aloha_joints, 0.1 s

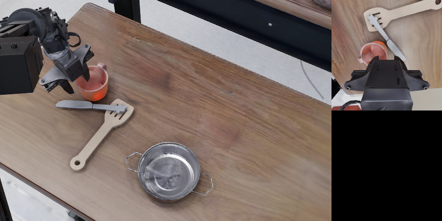R joints 37 28 10 -10 47 148, 309 212 59, 14 -2 -99, -96 25 -14, 29. Camera 30 -148 635, 45 28 -84, 53 -85 0
[0.646, 0.494, 0.178, -0.171, 0.821, 2.580, 0.53]

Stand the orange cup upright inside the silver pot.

[0.631, 0.539, 0.163, -0.167, 0.814, 2.573, 0.54]
